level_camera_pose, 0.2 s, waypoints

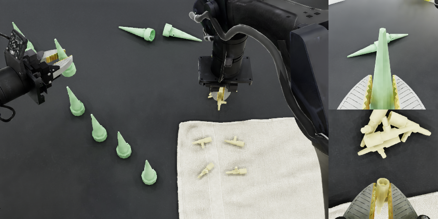R 110 670 401, 1 99 -10, 100 -1 -3, 9. L -208 564 426, 69 26 68, 71 -2 -71, 17. Camera 716, -1 88 48, 100 2 0
R528667350501599490600499497009 L448641356569526568571498429017

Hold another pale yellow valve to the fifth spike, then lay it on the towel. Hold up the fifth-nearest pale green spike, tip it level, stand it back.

R521655352490600498596509472000 L457638352570526567569499428000
